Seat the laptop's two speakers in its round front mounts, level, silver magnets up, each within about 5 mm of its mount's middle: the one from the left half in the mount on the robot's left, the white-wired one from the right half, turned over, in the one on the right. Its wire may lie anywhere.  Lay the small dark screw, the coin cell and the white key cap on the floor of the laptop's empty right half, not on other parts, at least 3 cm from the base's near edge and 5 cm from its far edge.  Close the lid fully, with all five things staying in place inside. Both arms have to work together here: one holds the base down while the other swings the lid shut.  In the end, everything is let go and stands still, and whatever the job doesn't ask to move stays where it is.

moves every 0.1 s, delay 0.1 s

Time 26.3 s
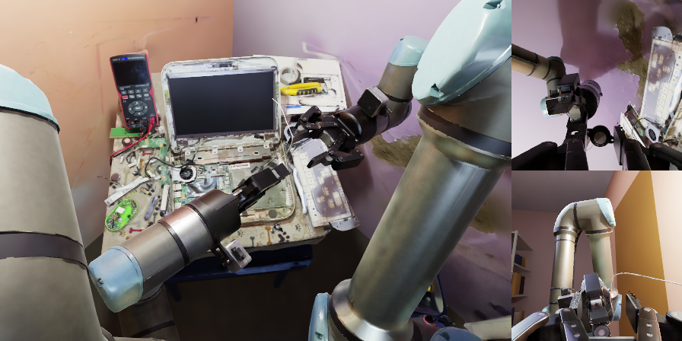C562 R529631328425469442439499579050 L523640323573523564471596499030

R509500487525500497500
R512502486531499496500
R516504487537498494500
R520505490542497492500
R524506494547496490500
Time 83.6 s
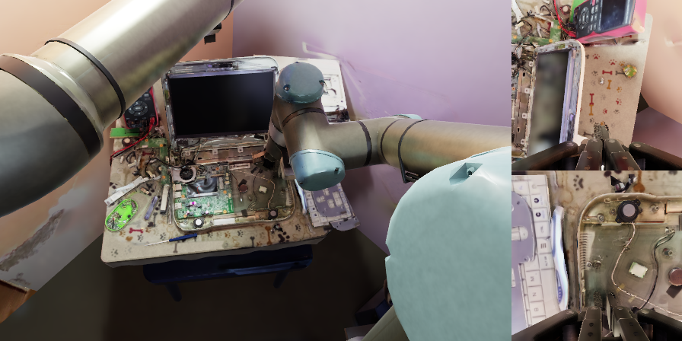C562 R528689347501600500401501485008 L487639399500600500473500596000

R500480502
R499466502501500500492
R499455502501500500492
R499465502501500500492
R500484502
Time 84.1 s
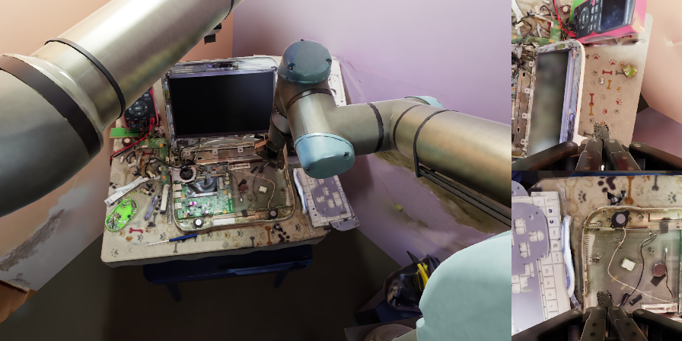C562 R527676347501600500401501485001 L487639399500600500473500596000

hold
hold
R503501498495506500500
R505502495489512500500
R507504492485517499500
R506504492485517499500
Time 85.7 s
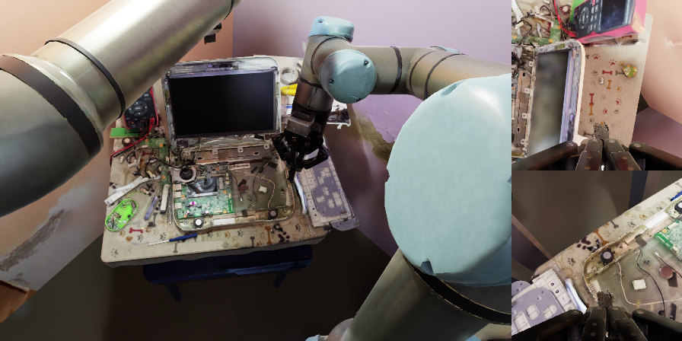C562 R534678338488585448411514543000 L487639399500600500473500596000

R504502496491511499500
R504502497492510500500
R503502496491510500500
R504503496490511499500
R503502496491510499500
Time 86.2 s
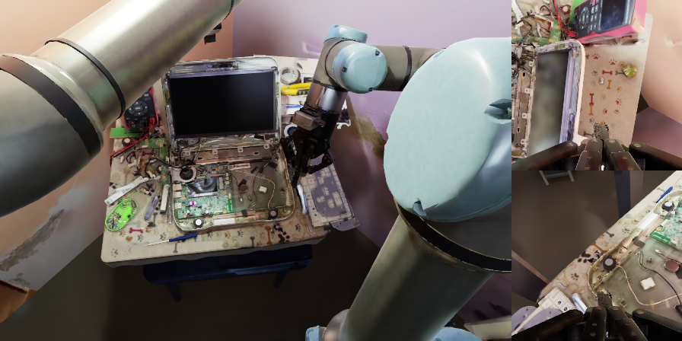C562 R536680335479575438420523555000 L487639399500600500473500596000

R503502497492509499500
R503502497492509500500
R503502498493508500500
R503502498494507500500
R502501498495507499500
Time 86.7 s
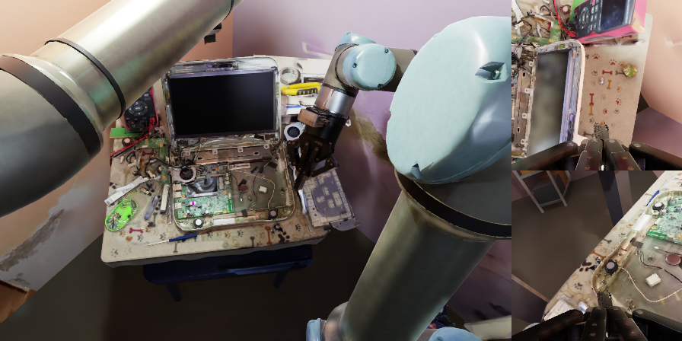C562 R538680333470567432428531562000 L487639399500600500473500596000

R502501498495506499500
R501501498495506500500
R501502498495505500500
R501501499496505500500
R502501499497504499500
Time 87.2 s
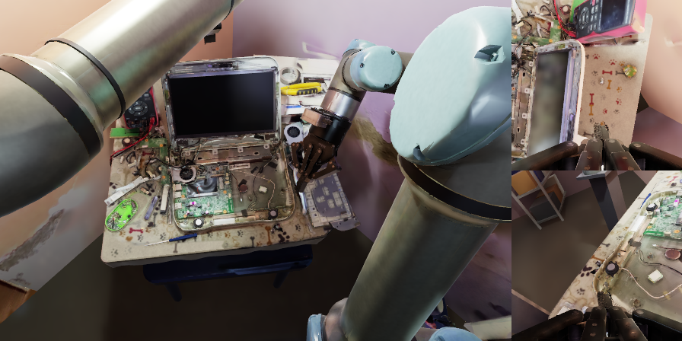C562 R539681332465562430434537566000 L487639399500600500473500596000

R502501499497504500500
R501501498497504500500
R501501498496504500500
R501501498496504500500
R501502498496504500500
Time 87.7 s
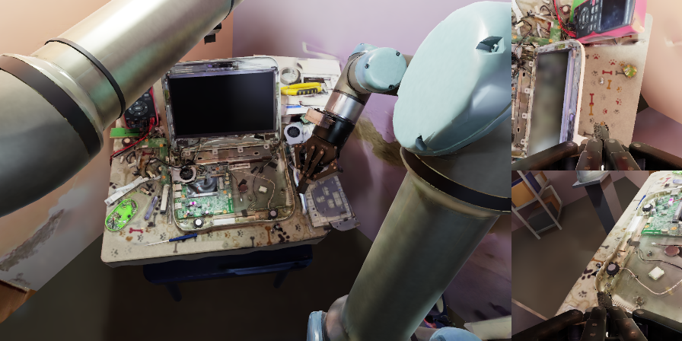C562 R539681331461558429439541567000 L487639399500600500473500596000

R501501499496505500500
R501501498496505499500
R502501498496505500500
R501501499498503500500
hold
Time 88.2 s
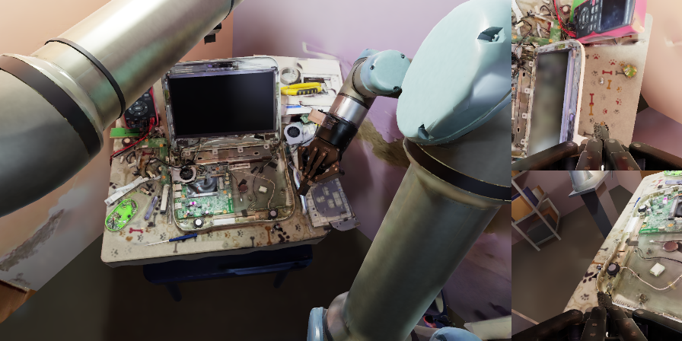C562 R540682331457555429443545569000 L487639399500600500473500596000

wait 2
R499503499
R499505499
R498506499
R498505500
R498504500
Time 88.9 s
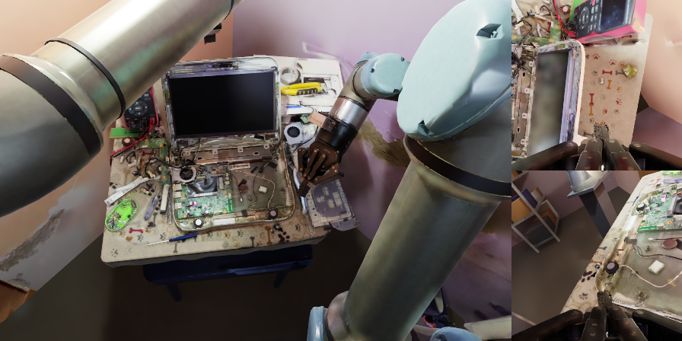C562 R540683331456555429444545569000 L487639399500600500473500596000

R499503500
R499503500
R499503499
R499504499
R499503499
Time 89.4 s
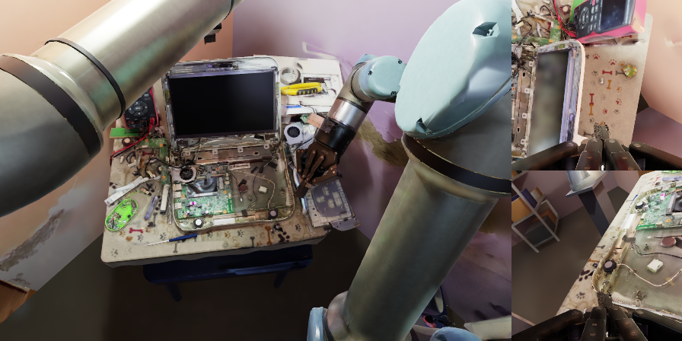C562 R539685330456555429444545569000 L487639399500600500473500596000

R499503500
R499503500
R499503500
R499503500
R499503500
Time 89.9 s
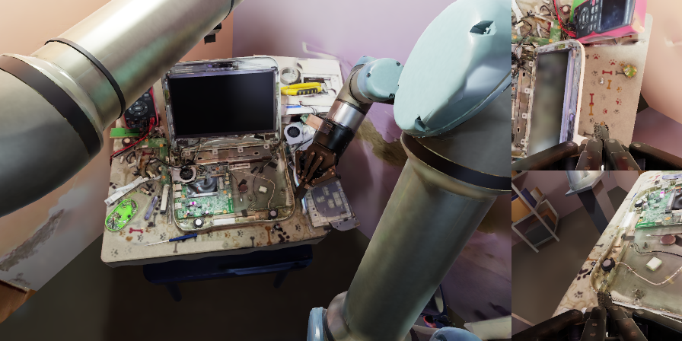C562 R539686330456555429444545569000 L487639399500600500473500596000

R499503500
R500503499
R500502499
R500502500
R500502500
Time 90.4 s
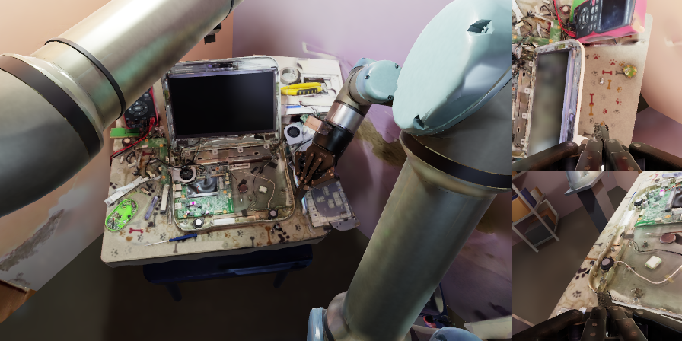C562 R539687330456555429444545569000 L487639399500600500473500596000

R500502500
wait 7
L500506499
L500512499
L500517499
L500517499
L500516498
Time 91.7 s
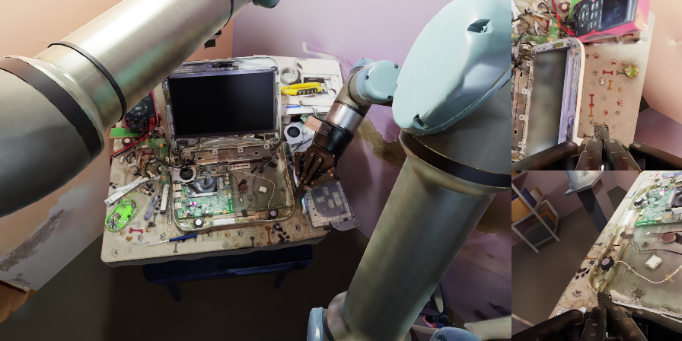C562 R539687330456555429444545569000 L487643399500600500473500596000

L500516497
L501516495
L501517494
L501511495
L502500493
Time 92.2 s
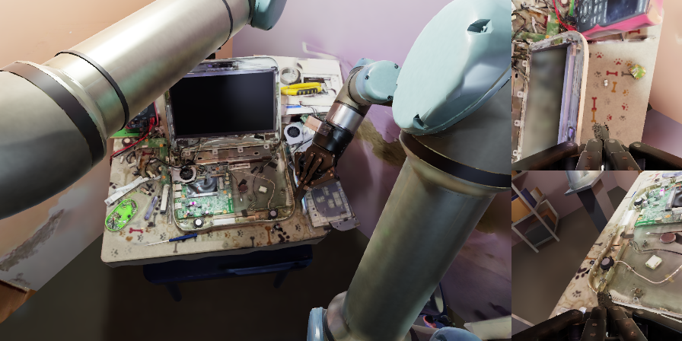C562 R539687330456555429444545569000 L486651397500600500473500596000

L503494489
L503492486
L503490484
L503488481
L503488480
